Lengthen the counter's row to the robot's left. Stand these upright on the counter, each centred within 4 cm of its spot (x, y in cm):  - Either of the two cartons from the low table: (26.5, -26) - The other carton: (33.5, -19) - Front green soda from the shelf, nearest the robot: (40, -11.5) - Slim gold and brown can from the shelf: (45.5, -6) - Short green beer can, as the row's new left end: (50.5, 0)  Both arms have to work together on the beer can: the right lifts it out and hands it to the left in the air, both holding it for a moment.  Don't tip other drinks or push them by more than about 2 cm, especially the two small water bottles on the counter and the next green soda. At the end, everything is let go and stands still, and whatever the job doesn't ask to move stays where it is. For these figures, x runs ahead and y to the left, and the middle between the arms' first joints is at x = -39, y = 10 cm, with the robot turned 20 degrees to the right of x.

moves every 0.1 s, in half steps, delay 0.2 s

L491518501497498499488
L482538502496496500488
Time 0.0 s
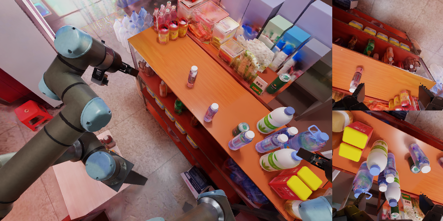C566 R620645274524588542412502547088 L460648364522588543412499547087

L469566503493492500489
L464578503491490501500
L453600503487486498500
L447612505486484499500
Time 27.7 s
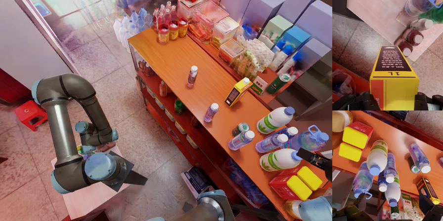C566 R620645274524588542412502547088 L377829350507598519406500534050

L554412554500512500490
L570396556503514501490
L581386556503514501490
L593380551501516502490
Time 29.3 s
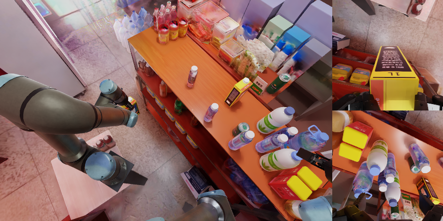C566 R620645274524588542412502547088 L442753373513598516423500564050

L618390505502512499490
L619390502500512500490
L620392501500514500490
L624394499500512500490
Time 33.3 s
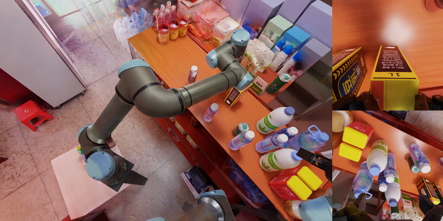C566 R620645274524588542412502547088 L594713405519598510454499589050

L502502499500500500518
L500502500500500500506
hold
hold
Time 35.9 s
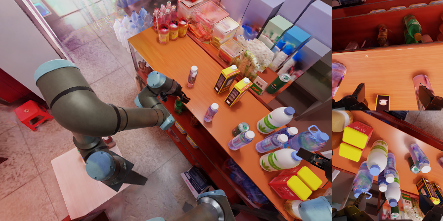C566 R620645274524588542412502547088 L527727377554581524453505588087

L411622504508498483500
L426630517509500485500
L440636525511500484500
L462638538510502482500
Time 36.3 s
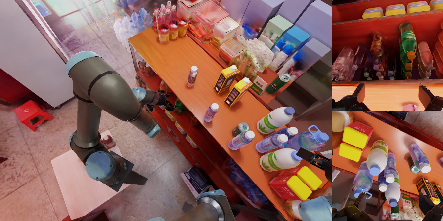C566 R620645274524588542412502547088 L510749377562573528453505588087

L475638544512502481500
L492628547513502483500
L497620544511502484500
L503604543509502485500
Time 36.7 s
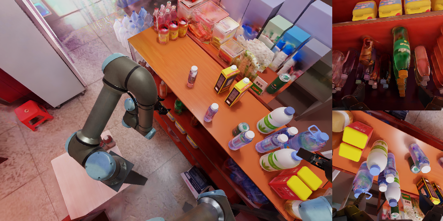C566 R620645274524588542412502547088 L503774384570563533455504589087

L504596540510500486500
L505582535512500488500
L506574529510500489500
L506558525506502491500
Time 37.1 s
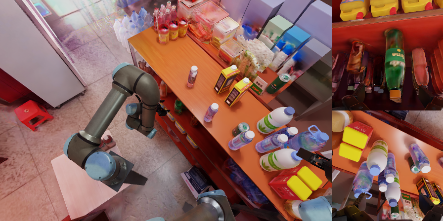C566 R620645274524588542412502547088 L504793392576554536456502590087

L504550521505500492500
L501528513
L500512504
hold
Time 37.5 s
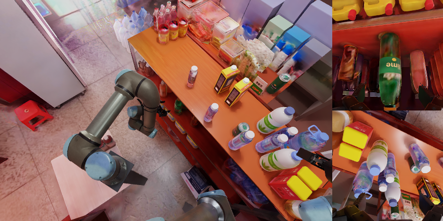C566 R620645274524588542412502547088 L505804396579548538456500590087

hold
L519508507
L536516516
L558528525
L565534528
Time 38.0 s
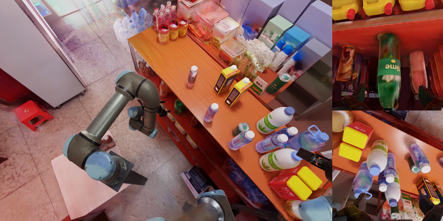C566 R620645274524588542412502547088 L506805397579547539456500590087

L570538530
L566538530
L559534527
L553532526
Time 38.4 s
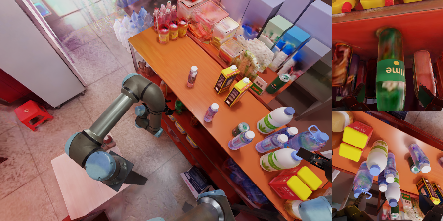C566 R620645274524588542412502547088 L518811403579547539456500590087

L543526520
L538524519
L527518514
L523516511
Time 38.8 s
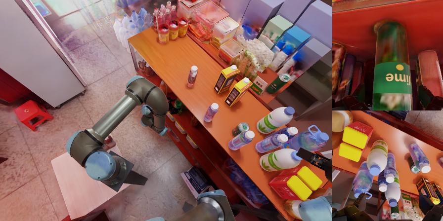C566 R620645274524588542412502547088 L526816407579547539456500590087

L513510506
L508506502
L503502501500500500460
L502500499500500500460
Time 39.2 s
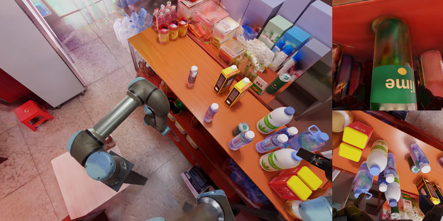C566 R620645274524588542412502547088 L531818409579547539456500590087

L500500500500500500460
L497498499500500500460
L497500499500500500460
L497500499500500500460
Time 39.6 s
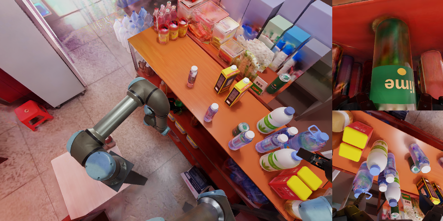C566 R620645274524588542412502547088 L531819409579547539456500590063

L500500500500500500460
hold
L496482498
L492464495
L472446485
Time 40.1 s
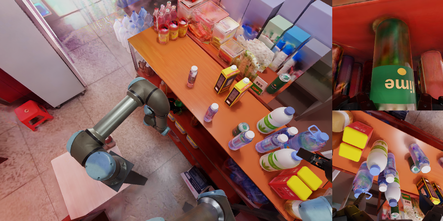C566 R620645274524588542412502547088 L530818408579547539456500590062

L456442475502502499490
L430442463502506499490
L422440461502508499490
L419444463502508499490
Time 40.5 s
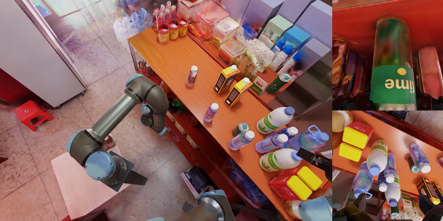C566 R620645274524588542412502547088 L524810404579548538457501590062

L426446468502506499490
L456466482
L483482496
L502496503
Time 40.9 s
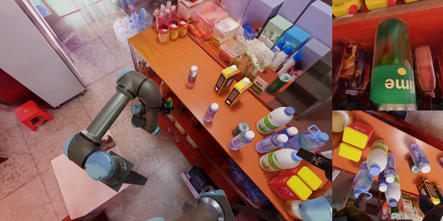C566 R620645274524588542412502547088 L510801398581547534461500592062

L502496503
L502496503
L502496503
L501496502
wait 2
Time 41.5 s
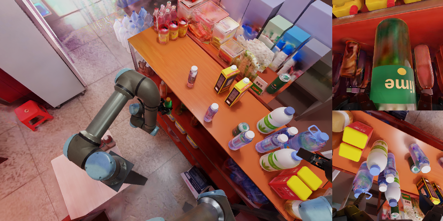C566 R620645274524588542412502547088 L509800397581547534461500592062

hold
L478480490500504500490
L453462482500506500490
L430432478500510500490
L425416478500512500490
L427386484500514500490
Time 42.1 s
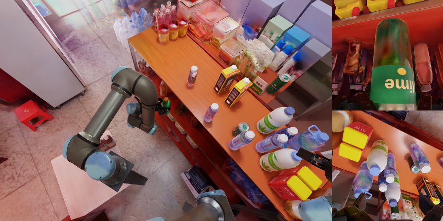C566 R620645274524588542412502547088 L504796395582547532464500593062

L430372489498516501490
L441354499500516500490
L448352506500516500490
L463346513500516500490
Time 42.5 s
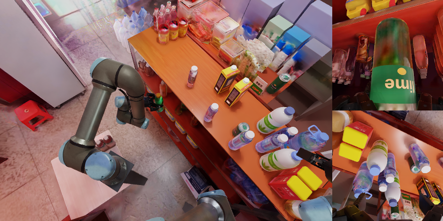C566 R620645274524588542412502547088 L491775393585547524472500596062

L469346519500516500490
L484344524500518500490
L491346531500518500490
L511348545500520500490
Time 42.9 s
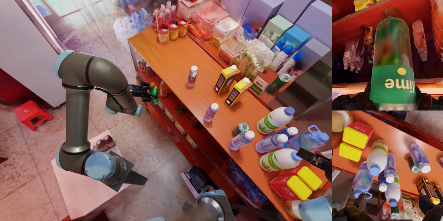C566 R620645274524588542412502547088 L485750395587547516481501598062

L524354554500522500490
L550370570500524500490
L567384578502526499490
L591408590502526499490
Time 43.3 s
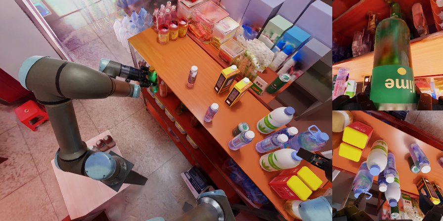C566 R620645274524588542412502547088 L485722402588548505494501600062

L601422591502526499490
L615444591500526500490
L619456591500528500490
L629468583500528500490
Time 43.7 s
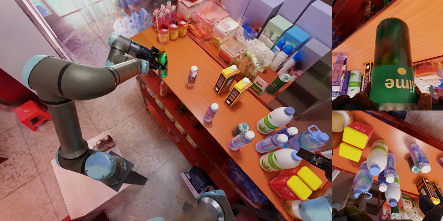C566 R620645274524588542412502547088 L503702420587547489512500599062

L634474577500528500490
L644484559500528500490
L650492546500530500490
L654504510500532500490
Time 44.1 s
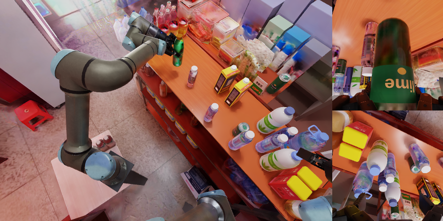C566 R620645274524588542412502547088 L526695435584547474530499595062

L654510487500532500490
L647522452498532501490
L637528437498532501490
L616544421498530501490
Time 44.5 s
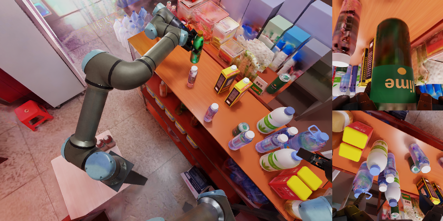C566 R620645274524588542412502547088 L554695437577548458548499588062

L599552420498528501490
L570568431498522501490
L556576442498518501490
L531582462498512501490
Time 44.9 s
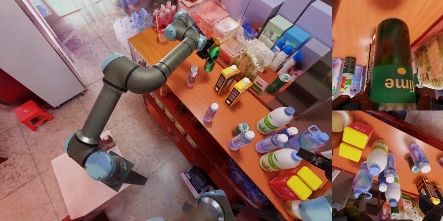C566 R620645274524588542412502547088 L573701425569548445562500578062

L519582474498508501490
L505570490
L503562493
L501546497
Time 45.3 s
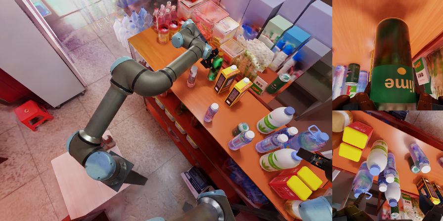C566 R620645274524588542412502547088 L580715417564547439569500572062

L501536497
L502520499
L502512499
L502506499
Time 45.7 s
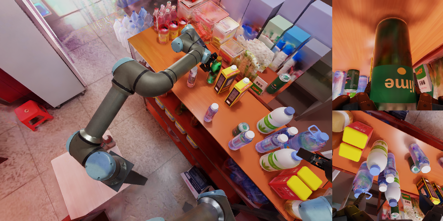C566 R620645274524588542412502547088 L581722417564547439569500572062

L501504497
L501504497
L501504497
L502504499
L502504499
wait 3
L499502498500500500521
L499502498500500500521
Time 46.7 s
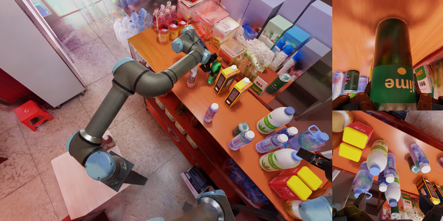C566 R620645274524588542412502547088 L581723417563547439569500572062

L499502498500500500521
L500500500500500500516
L500500500500500500505
hold
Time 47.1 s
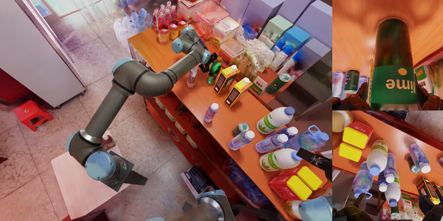C566 R620645274524588542412502547088 L581723416563547439569500572081

hold
hold
hold
L487490513
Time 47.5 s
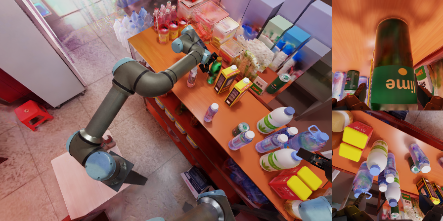C566 R620645274524588542412502547088 L581723416563547439569500572084

L474480526
L453468546
L442464555
L428452570502494499500
L422444579504488500500
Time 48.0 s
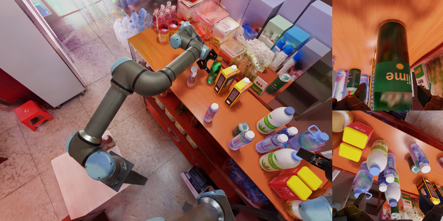C566 R620645274524588542412502547088 L576719421563547439569500572084

L402442584506478501500
L389438583507474503500
L366462550505468504500
L356484518504464507500
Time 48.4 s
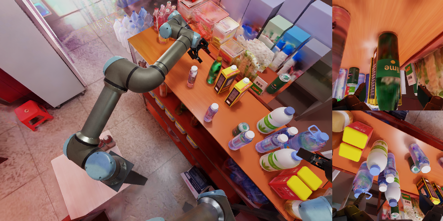C566 R620645274524588542412502547088 L560710436568549446563499578084

L355512467501462506500
L368528443501464506500
L384548412500468507500
L395552405500468507500
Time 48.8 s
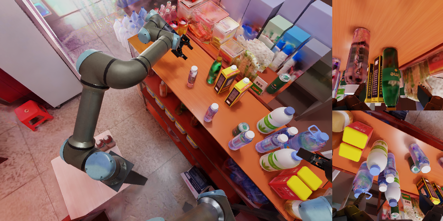C566 R620645274524588542412502547088 L535709437577552463544499590084

L407560395500470507500
L413564394501470506500
L424568392501470506500
L427574390500470504500
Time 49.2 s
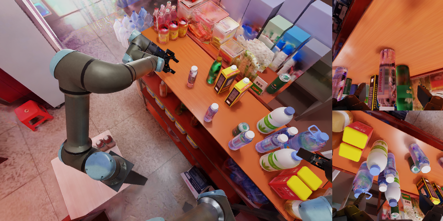C566 R620645274524588542412502547088 L516719419580556479525501597084

L437582391499470506500
L443588389500470507500
L462598392498470508500
L474608396498470508500
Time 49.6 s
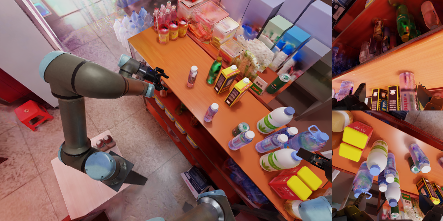C566 R620645274524588542412502547088 L504734398581559494506501600084

L502624412496472509500
L521630424496474509500
L550634443495476508500
L563632454497476507500
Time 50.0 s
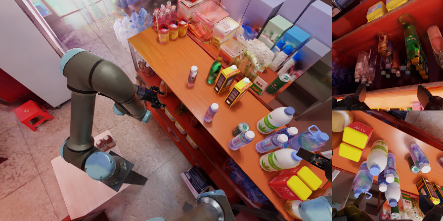C566 R620645274524588542412502547088 L501754380577563509487502599084

L585624471499478506500
L596616481500480504500
L598600491499482503500
L595592493499484503500
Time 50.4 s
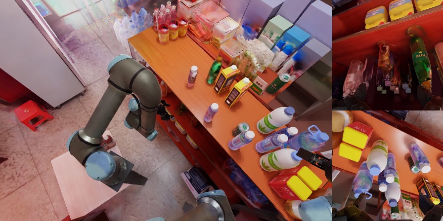C566 R620645274524588542412502547088 L513778373572566519473502596084

L588576498501486502500
L584568500503488501500
L571556501503488501500
L565548502501490502500
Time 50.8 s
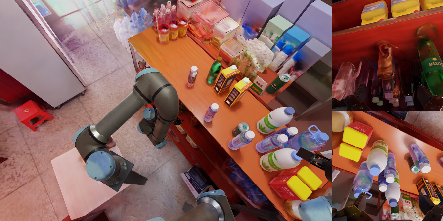C566 R620645274524588542412502547088 L529792372569567525464502593084

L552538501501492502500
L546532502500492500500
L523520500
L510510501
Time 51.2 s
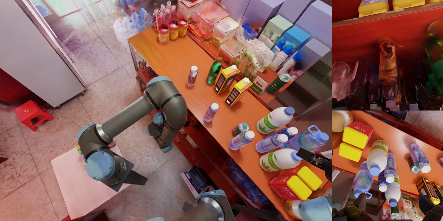C566 R620645274524588542412502547088 L542802372567567531458500591084

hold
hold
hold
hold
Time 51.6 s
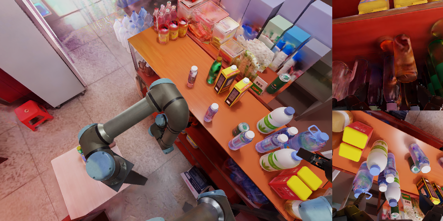C566 R620645274524588542412502547088 L545804372567567532456501590084

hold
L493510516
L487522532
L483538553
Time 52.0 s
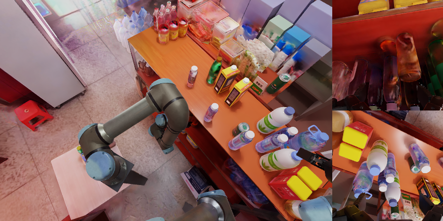C566 R620645274524588542412502547088 L545804372567567532456501590084

L485546559
L506552555
L525554544
L538550531
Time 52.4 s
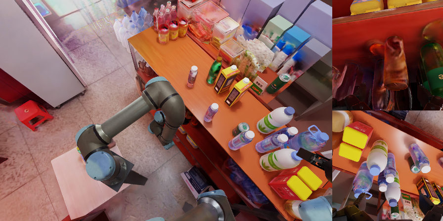C566 R620645274524588542412502547088 L542810380567567532456501590084

L538544524
L534536517
L532530513
L522524510
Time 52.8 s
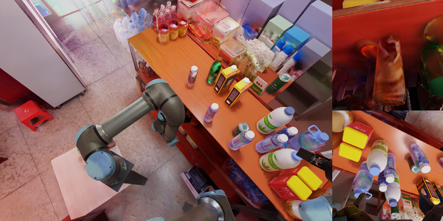C566 R620645274524588542412502547088 L549820387567567532456501590084

L520520509
L512512504
L506506501
L501500497500500500460
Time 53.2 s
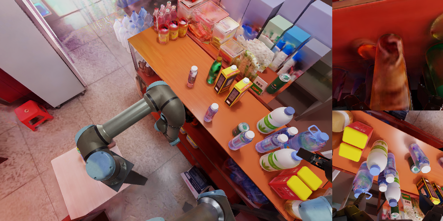C566 R620645274524588542412502547088 L553824389567567532456501590084

L499500498500500500460
L499498498500500500460
L499496498500500500460
L499496498500500500460
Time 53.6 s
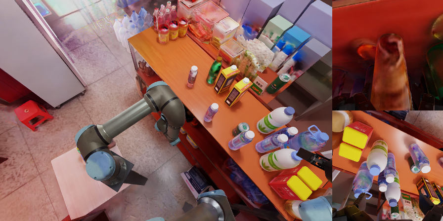C566 R620645274524588542412502547088 L553824389567567532456501590061

L500496500500500500460
L501496502502500499460
L501496502502500499460
L503496501
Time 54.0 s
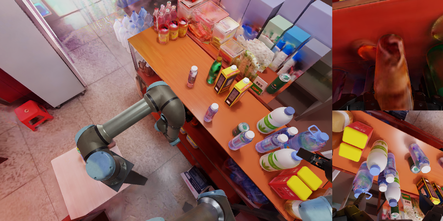C566 R620645274524588542412502547088 L553824389566568532456501590048

hold
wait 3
L496482498
L491464494
L472444482
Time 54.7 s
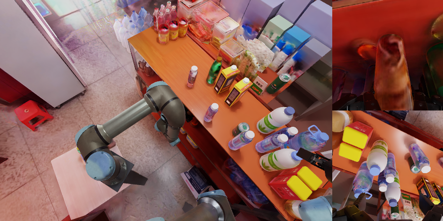C566 R620645274524588542412502547088 L553824389567567533456500590048

L456436475500502500490
L431426468500506500490
L417418469500508500490
L399406470500510500490
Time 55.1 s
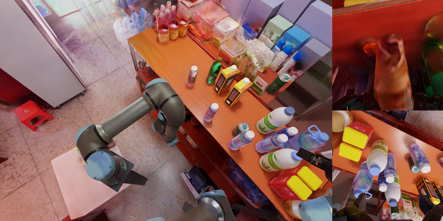C566 R620645274524588542412502547088 L547815385567567532457500590048

L392400473500512500490
L387392481500514500490
L388390482500514500490
L394384492500514500490
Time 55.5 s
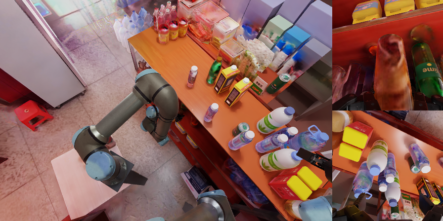C566 R620645274524588542412502547088 L528798379569568527463500593048

L396380496500516500490
L408370507502516499490
L416366512502516499490
L433360525501516497490
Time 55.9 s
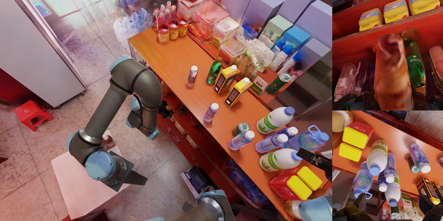C566 R620645274524588542412502547088 L509777378571568520472501596048

L442356531499516498490
L458352542500516500490
L465350550502516499490
L484356562502518499490
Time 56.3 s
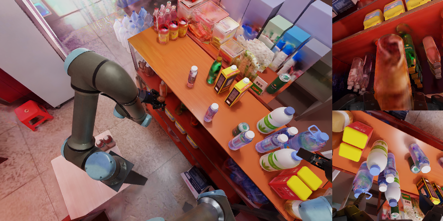C566 R620645274524588542412502547088 L496752382573568512482501598048

L495358571502520499490
L521374588500522500490
L537384597502522499490
L562408608500522500490
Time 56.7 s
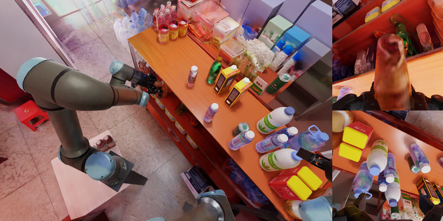C566 R620645274524588542412502547088 L494726394574568504494501600048

L573424610500522500490
L592446610500524500490
L598454606502524499490
L611466600500524500490
